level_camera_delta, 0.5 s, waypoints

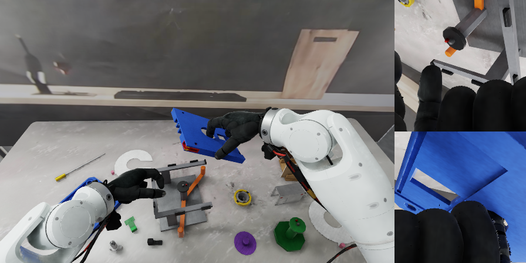R 61 428 383, -67 69 -27, 26 -12 -96, 58, tips -17 -112 192, 0 -185 201, 2 -129 114, 45 -151 89, 21 -128 75. L -94 518 308, 91 41 0, -19 41 89, 25, tips -24 144 204, -22 168 192, -16 130 115, -2 131 104, 11 127 97. Camera 711, 0 70 72, 100 -1 0

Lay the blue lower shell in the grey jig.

R466442476499490518487t499500500i500499500 L500500500500500500499i499501500
